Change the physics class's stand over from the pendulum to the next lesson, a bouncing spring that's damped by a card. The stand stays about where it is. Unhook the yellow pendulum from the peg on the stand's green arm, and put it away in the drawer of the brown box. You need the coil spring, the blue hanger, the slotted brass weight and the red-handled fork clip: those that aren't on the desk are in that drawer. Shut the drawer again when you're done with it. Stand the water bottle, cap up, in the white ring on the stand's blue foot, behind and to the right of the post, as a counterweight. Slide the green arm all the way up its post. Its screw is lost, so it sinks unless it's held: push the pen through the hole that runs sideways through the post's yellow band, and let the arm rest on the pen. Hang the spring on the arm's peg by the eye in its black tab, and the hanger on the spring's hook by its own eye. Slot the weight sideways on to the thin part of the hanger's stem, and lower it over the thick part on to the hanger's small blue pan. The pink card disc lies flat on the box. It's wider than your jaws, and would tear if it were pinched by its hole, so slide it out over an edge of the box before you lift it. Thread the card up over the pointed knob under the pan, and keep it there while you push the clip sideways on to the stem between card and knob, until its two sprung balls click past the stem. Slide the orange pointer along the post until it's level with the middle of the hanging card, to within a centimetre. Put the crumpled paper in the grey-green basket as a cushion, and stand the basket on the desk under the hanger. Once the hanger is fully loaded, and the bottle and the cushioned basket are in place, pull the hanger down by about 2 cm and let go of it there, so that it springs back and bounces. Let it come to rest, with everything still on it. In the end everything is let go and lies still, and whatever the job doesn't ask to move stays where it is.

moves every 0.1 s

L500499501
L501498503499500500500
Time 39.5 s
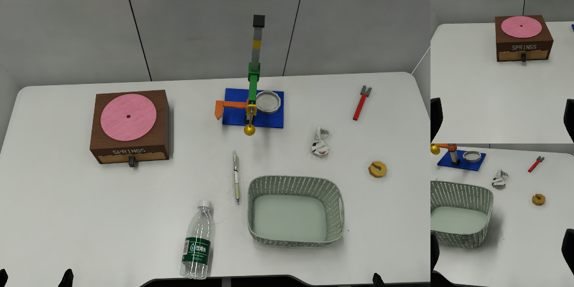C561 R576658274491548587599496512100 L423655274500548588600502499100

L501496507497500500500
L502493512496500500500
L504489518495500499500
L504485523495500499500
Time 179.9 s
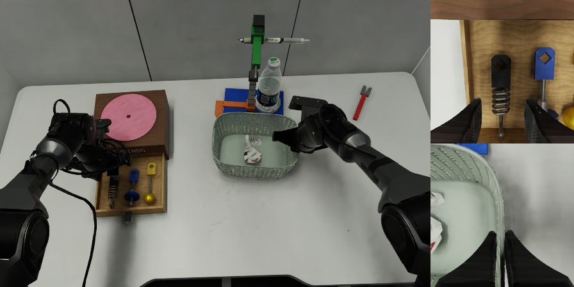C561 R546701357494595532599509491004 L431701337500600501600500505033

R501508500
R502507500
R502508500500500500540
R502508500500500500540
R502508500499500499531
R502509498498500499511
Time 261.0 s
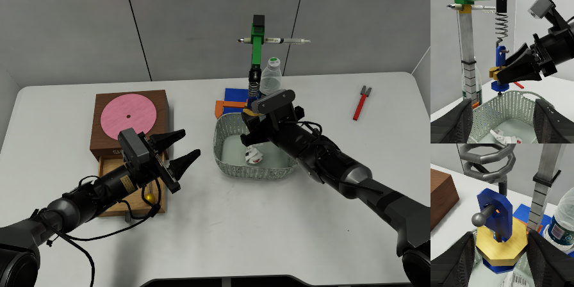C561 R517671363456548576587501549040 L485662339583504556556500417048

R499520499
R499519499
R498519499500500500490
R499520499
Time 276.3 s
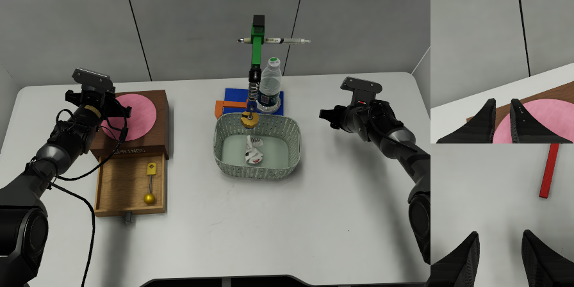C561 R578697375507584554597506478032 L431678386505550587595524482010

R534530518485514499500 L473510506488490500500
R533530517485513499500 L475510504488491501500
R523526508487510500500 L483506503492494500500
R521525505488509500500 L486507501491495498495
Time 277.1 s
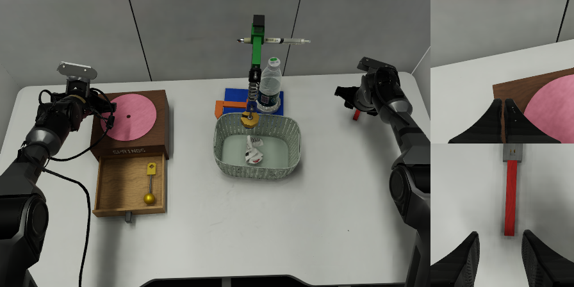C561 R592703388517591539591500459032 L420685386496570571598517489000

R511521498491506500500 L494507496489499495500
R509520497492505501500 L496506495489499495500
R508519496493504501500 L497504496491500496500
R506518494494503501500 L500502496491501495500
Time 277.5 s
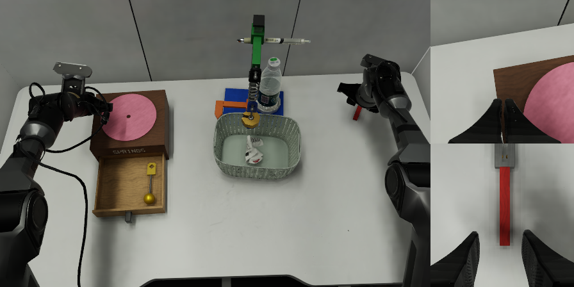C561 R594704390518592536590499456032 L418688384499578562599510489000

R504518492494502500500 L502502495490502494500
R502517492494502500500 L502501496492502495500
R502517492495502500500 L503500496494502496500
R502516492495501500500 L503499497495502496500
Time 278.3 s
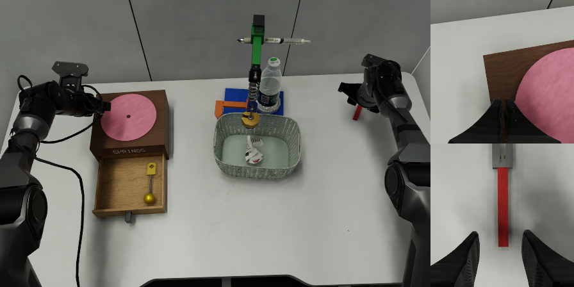C561 R594705390518592535589499455032 L419690382508585552599499486000

R502517492495501500500 L500496501
R501517492495501500500 L500496501
R501517492495501500500 L500496501
R502517492495501500500 L500496501
R501517492495501500500 L500496501
R501517492495501500500 L500496501
R501517492495501500500 L500496501
R502517492495501500500 L500497501
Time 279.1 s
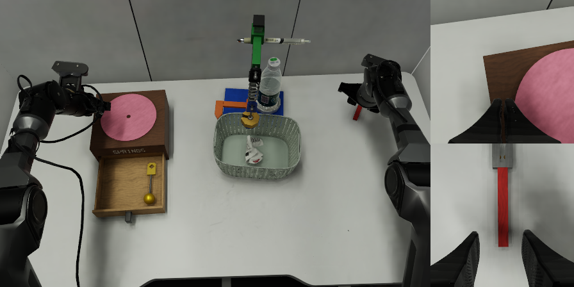C561 R594705390518592535589499455032 L419689382508585552599500486000

R502516492495501500500 L500498501
R501515492495501500500 L500498501
R501514492495501500500
R502514492495501500500
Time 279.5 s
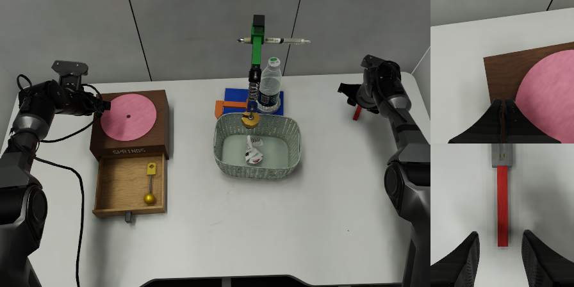C561 R594705389518592534589499455032 L419689382508585553599500486000

R502513493496501500500
R501513493496501500500
R501513493496501500500
R501513493496501500500
R502513493496501500500
R501513494496501500500
R501513493496501500500
R502513493496501500500
R501512494496501500500
R501512494496501500500
R502512493496501500500
R501512493496501500500
R501512494496501500500
R502512494496501500500
R502512494496501500500
R501512494496501500500
R501511494496501500500
R501510494497501500500
R502511494497501500500
R501511494497501500500
R501510495497501500500
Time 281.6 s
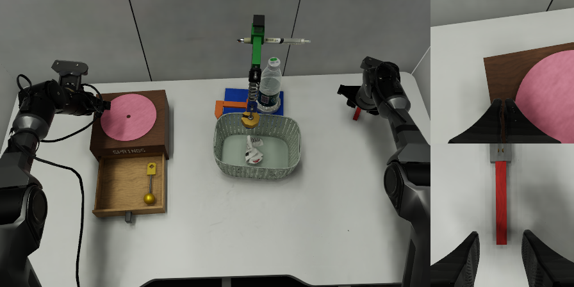C561 R594707389518593533589498455032 L419689382508585553599500486000

R502510495497501500500
R502509495497501500500
R502509495
R502509495
R502509495
R501509495
R501508496
R501508496
R501507496
R501505497
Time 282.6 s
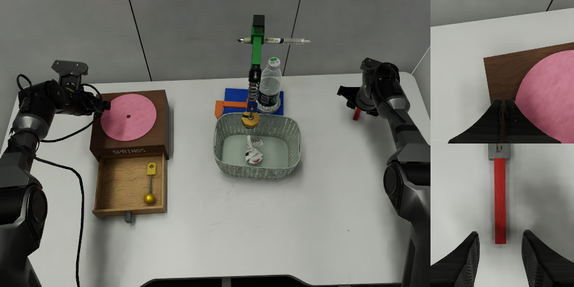C561 R594707388518593532589498455032 L419689382508585553599500486000

R501505497
R501505497
R501505497
R501505497
R501505497
R501505497
R501504497
R501503498
R501502499
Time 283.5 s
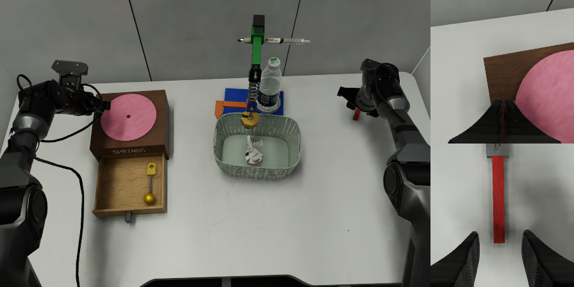C561 R595708388518593531589498455032 L419689382508585553599500486000

R500502499
hold
hold
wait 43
R501511500
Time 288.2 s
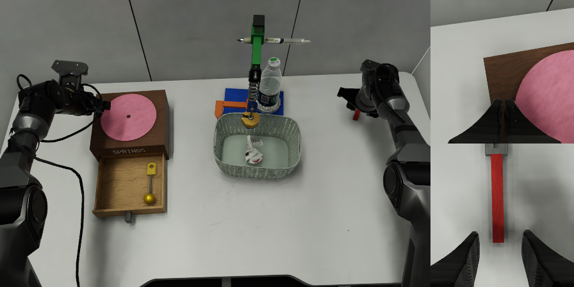C561 R595709387518593531589497454032 L419689382508585553599500486000

R502521500
R502527501
R502528502502501500500
R502522503
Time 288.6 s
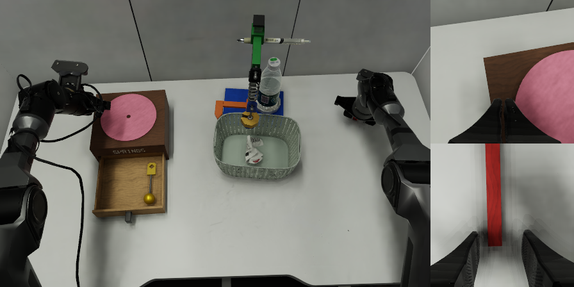C561 R595717386519594529589496454032 L419689382508585553599500486000

R502515504503501500500
R502510504
R501512502
R501511500
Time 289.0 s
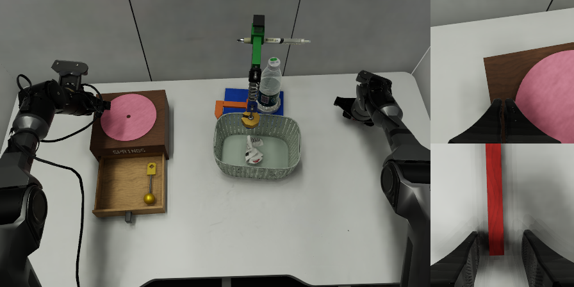C561 R595718388519593532588498453032 L419689382508585553599500486000

R501511499
R501511498
R500511498
R501511498499500501492
R500511498499500501492
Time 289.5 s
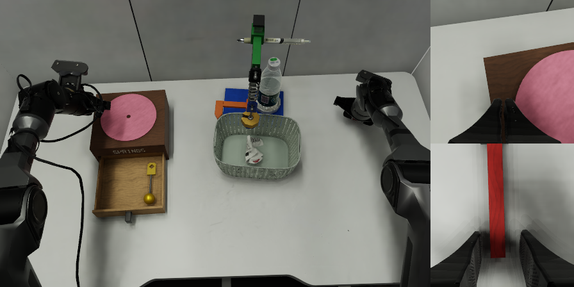C561 R595718388519592533588498453027 L419689382508585553599500486000

R501511497499499501485
R501511496498500501485
R501511496498500500488
R501511495497500500491
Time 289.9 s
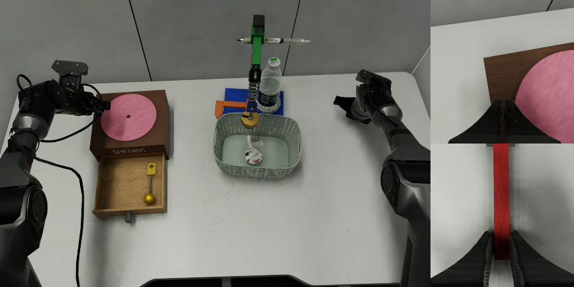C561 R595718389519592534589499454012 L419689382508585553599500486000

R501511495497500501492
R501511495497500501495
R501511495
R501500494
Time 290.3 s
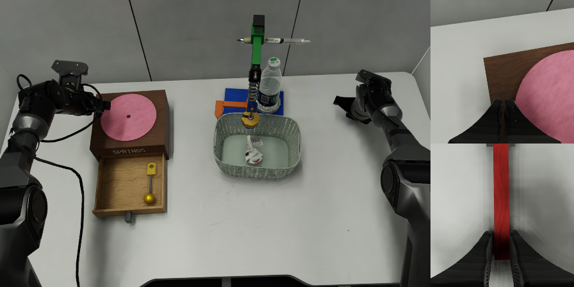C561 R595718389519592534589499454012 L419689382508585553599500486000

R501489493
R498477490
R496465487
R495464490
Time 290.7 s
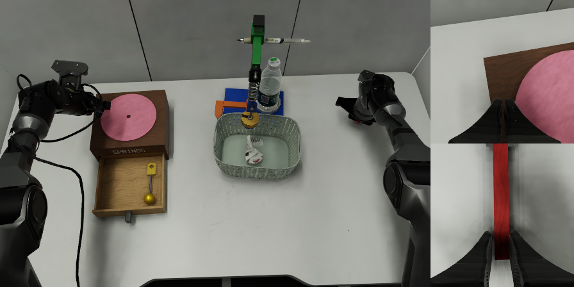C561 R595714385519594529588496453012 L419689382508585553599500486000

R495466496
R495476499
R495486500
R495490501
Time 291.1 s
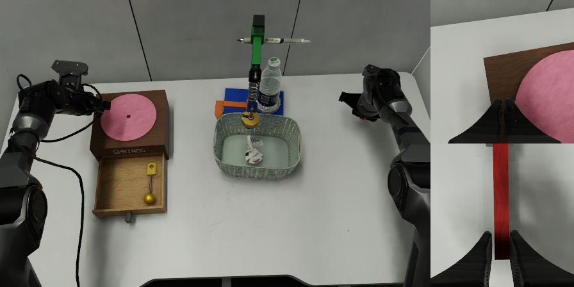C561 R595709384519594529588497452012 L419689382508585553599500486000

R495491502
R495491502
R495491502
R495491502
R495490503
R495490503
R495490503
R495490503
R495489504
R495489504503499500490
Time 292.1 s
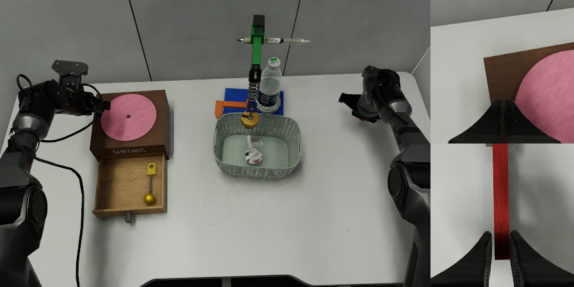C561 R595710383519594528588496452012 L419689382508585553599500486000

R495489504503499500490
R495489504503499500490
R496489504
R496489503
R497489504
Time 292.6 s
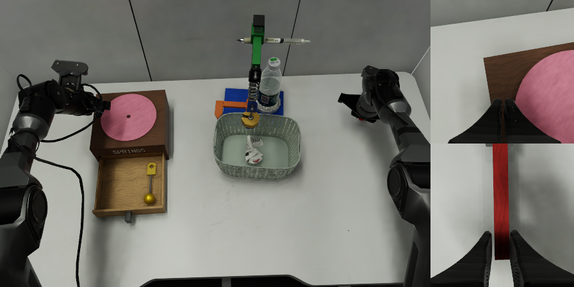C561 R595710383519594528588496452012 L419689382508585553599500486000

R497489504
R497489504503499500490
R497489504503499500490
R497489504503499500490
R496489504503499500490
R497489504503499500490
R497491504
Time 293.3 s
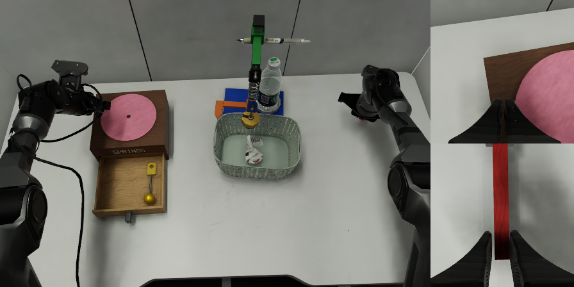C561 R595709383519594529588497453012 L419689382508585553599500486000

R497493503
R497493503
R497493503
R498493504
R498493504
R498494503
R498494503
R498494503
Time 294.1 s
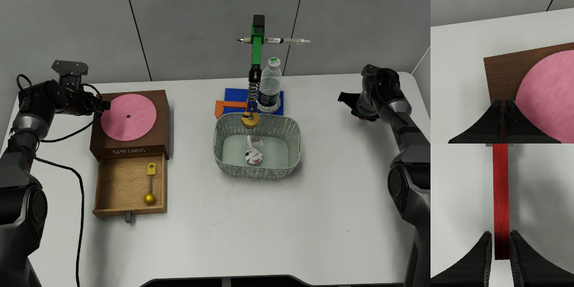C561 R595708383519594529588497453012 L419689382508585553599500486000

R498495503
R498495503
R499495503
R499495503
R499495503
R499495503
R499495503
R499496503
R499497503
R499497502
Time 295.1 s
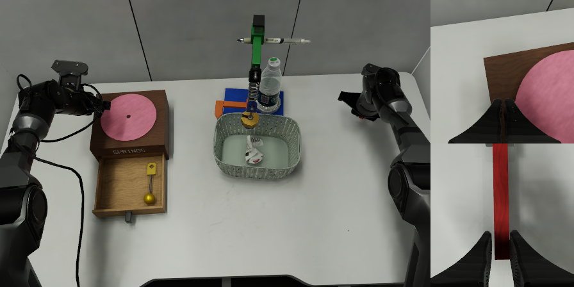C561 R594708384519593530588497453012 L419689382508585553599500486000

R499498502
R499498502
R499498502
R499499502
R499499502
R499499502
R499499502
R499499502
R499499502
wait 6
R496487493
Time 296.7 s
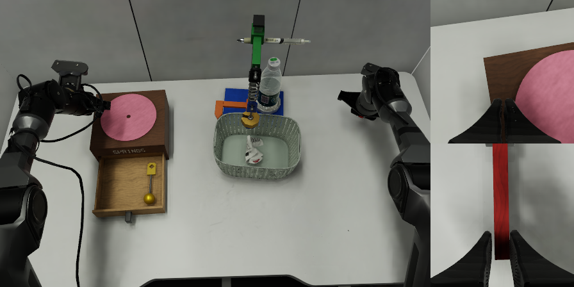C561 R594707384519593531588497453012 L419689382508585553599500486000

R492475485
R483472476500498500490
R476476471
R473482468498497500490
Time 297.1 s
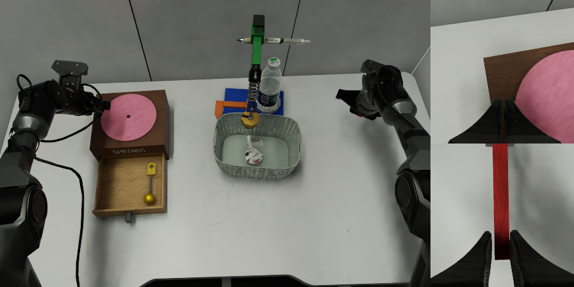C561 R588697377518593533589498455012 L419689382508585553599500486000

R481491477
R481493477499497500490
R478493475499497500490
R473492470499497500490
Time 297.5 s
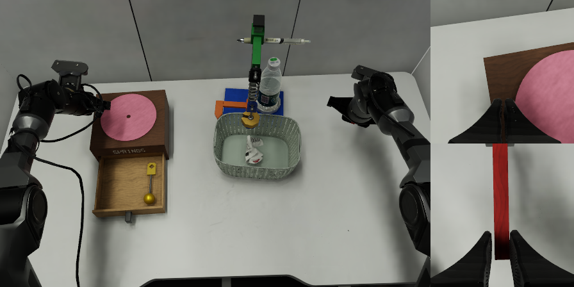C561 R581693370516593533591499458012 L419689382508585553599500486000

R479494477
R478494477499497499490
R477494475499497499490
R473492470499496499490
